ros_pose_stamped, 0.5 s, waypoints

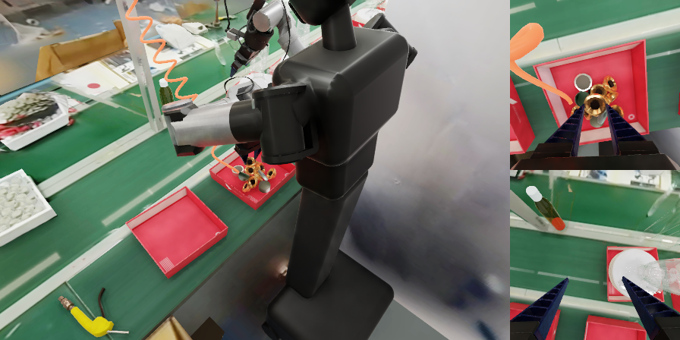R 533 -210 231, 53 9 -84, 17 -99 1, 103. L 250 31 85, 17 -3 -99, -18 -98 0, 43. Camera -317 657 942, 44 -51 -73, -74 -67 2
right_pose: {position: {x: 0.5327, y: -0.2103, z: 0.2315}, orientation: {x: -0.956, y: -0.083, z: -0.280, w: 0.022}}
right_gripper: {position: 0.1034}
left_pose: {position: {x: 0.2502, y: 0.0309, z: 0.0851}, orientation: {x: 0.992, y: -0.090, z: 0.085, w: 0.006}}
left_gripper: {position: 0.0431}

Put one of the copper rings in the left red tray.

left_pose: {position: {x: 0.2485, y: 0.1917, z: 0.1095}, orientation: {x: 0.995, y: -0.091, z: 0.035, w: 0.003}}
left_gripper: {position: 0.0328}
